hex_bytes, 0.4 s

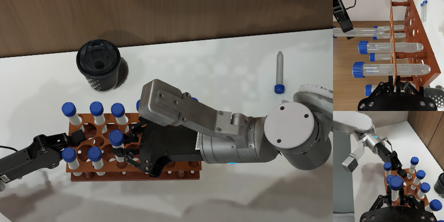R -62 686 263, -87 47 14, 16 -1 99, 13. L -145 771 307, 90 0 44, -1 100 0, 4. Camera 970, 0 91 42, 100 0 0

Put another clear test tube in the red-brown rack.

6F580288C800800800FFF800800800800800800FFF
